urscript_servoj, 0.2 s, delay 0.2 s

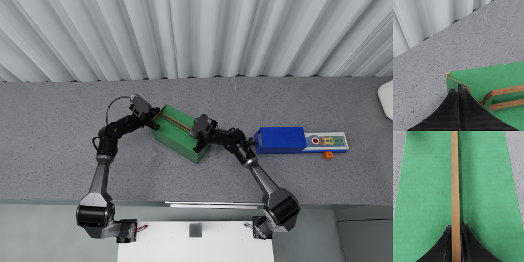R joints 34 93 -91 22 53 -30, 348 -10 171, 37 55 -75, 84 -55 1, 5. L joints -6 92 -87 -45 46 56, 441 143 211, 64 -55 -53, -67 -74 -3, 0. Camera -1 -4 1056, 38 -1 -92, -3 -100 0
servoj([0.5882, 1.6239, -1.5936, 0.3814, 0.9292, -0.5157]) # right
rq_move(242) # right
servoj([-0.1026, 1.6111, -1.5170, -0.7904, 0.7988, 0.9802]) # left
rq_move(255) # left

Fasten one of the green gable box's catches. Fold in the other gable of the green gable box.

servoj([0.5852, 1.6293, -1.5887, 0.3740, 0.9435, -0.5111]) # right
rq_move(255) # right
servoj([-0.0537, 1.6567, -1.5885, -0.7859, 0.8640, 0.9733]) # left
